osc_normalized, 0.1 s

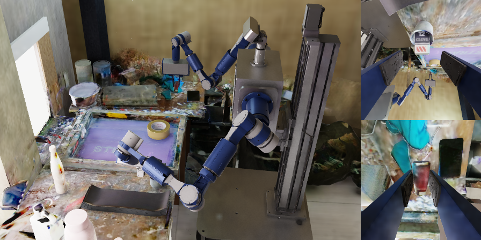R 423 -524 229, 3 -23 -97, -100 -6 -1, 25. L 408 283 291, -17 -68 -72, 98 -18 -6, 68. Camera 110 1492 1367, 12 -82 -56, -99 -14 0

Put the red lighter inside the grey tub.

[0.102, 0.129, -0.004, -0.028, -0.024, 0.182, 0.81, 0.000, 0.000, 0.000, 0.000, 0.000, 0.000, -0.59]
